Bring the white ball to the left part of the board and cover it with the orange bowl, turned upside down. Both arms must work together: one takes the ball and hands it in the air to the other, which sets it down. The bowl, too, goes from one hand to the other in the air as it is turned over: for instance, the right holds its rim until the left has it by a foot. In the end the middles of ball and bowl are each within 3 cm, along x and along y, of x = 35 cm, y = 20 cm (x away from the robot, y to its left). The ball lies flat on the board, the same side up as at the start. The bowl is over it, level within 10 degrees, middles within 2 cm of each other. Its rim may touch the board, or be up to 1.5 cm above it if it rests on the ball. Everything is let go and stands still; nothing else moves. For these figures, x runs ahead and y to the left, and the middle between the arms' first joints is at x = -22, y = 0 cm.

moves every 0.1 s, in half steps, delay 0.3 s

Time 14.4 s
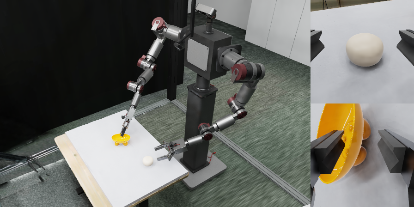C535 R439830626463571440480557580042e490754739 L497821572406529483483501598081e633766610

hold
hold
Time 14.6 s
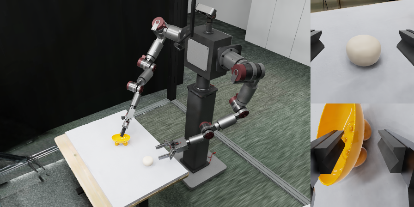C535 R438831625463571440480557580042e490753739 L498820572406529483483501598081e635766610

R500500500500500500460 L499500504507498500500
R500500500500500500460 L499496509512498501500
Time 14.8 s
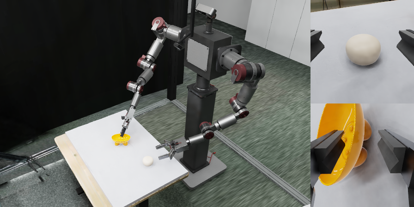C535 R438831625463571440480557580042e490753739 L498820572406529483483501599081e635766610

R500500500500500500472 L499492516523498498500
R500500500500500500491 L500490522534496496500
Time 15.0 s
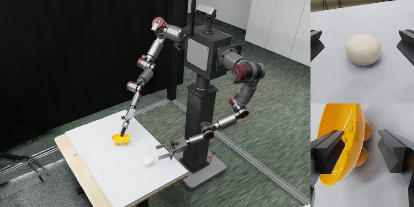C535 R438830625463571440480557580035e490753739 L498820572406529483483500598081e635766610

L500486529541496496500
L499484533548496496500
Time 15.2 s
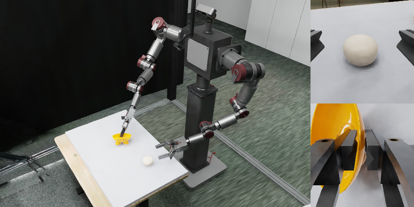C535 R438830625463571440480557580007e490753739 L498819574406530484482493598081e636766610

L500484532549494495500
L500482532549494495500
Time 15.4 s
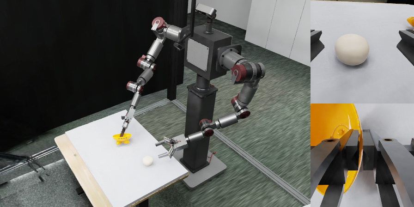C535 R438830625463571440480557580004e490753739 L497818576407533487480479596081e637766609

R502484504 L498480535548496496500
R504468505 L498482532548496496500
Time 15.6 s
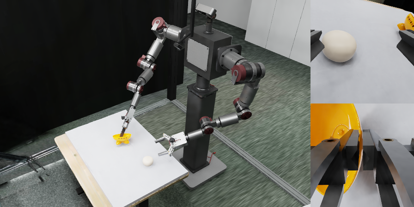C535 R438830625463571440480557580004e490753739 L497816580407537492477462590081e639766606

R511456505496502492497 L499482531548494496500
R522452507493504486497 L498480532548494496500
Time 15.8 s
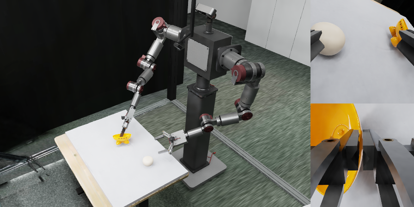C535 R439830625464572441480556580004e490754739 L497814584408539499474443578081e640766603

R540466505485508468497 L496480534551494496500
R558480500478512454497 L496480531551494496500
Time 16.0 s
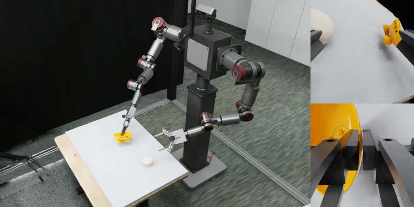C535 R441824625465571439480558579004e491755741 L498813588409541504471430565081e640765601

R567490501476516446497 L496480531548494496500e498498470
R570492499474516442497 L496478531548494496500e500498468
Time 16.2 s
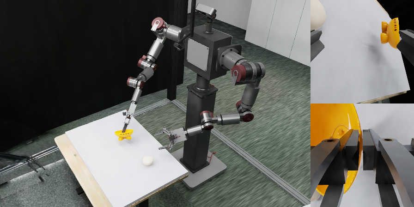C535 R444821625469571437486562577004e491756742 L497811591409541508469421554081e640766600

R572494498473516441497 L498480532547496498500
R573494499473516441497 L498480532550496497500
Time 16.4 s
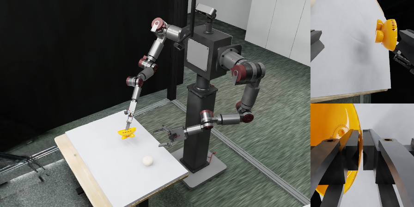C535 R453818624481570431506571571004e493758746 L497809595410540515466412532081e639765597

R573494499474516442497 L498480532551494496500
R573496499475516440497 L497480529551494496500
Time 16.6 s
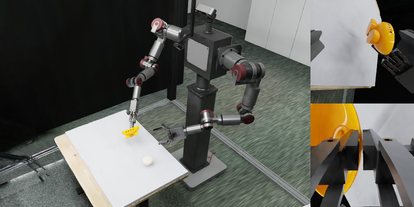C535 R458817624490567427521573564004e495759748 L497807598410538519465408520081e639765595

R573494496474514442497 L495482528543496497500
R570494496475514444497 L496484524538496497500
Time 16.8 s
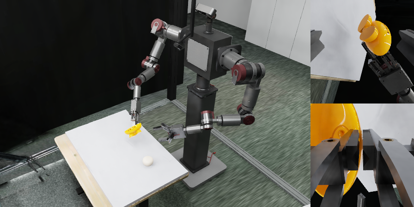C535 R465816624498561421540573555004e497761751 L496805601410535524464407501081e639765593

R550496497482512459497 L498488518528496497500
R533496498489508471497 L501492510517498500500
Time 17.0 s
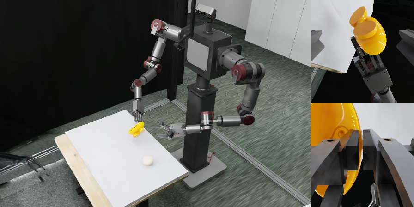C535 R474815623508550414561566544004e502762753 L496803606410531530463409481081e639765592

R516498498495504487497 L501496506507498500500
R506500502
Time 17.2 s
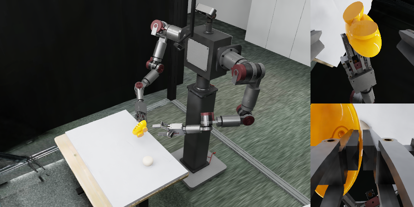C535 R478815623511544411571560538004e505762754 L496802608410529532462412472081e638765592

hold
hold
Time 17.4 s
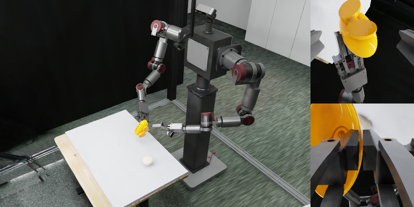C535 R481814623512540409576555534004e507762754 L496801609410528532462413468081e638765592

hold
hold
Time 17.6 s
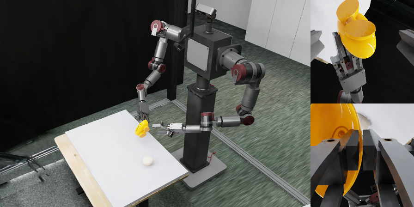C535 R482815623512540409577554534004e508762754 L496801609409528532462413468081e638765592

L492502504502498501500
L484506509502496501500
L470510516501492503500
L459510521502490504500
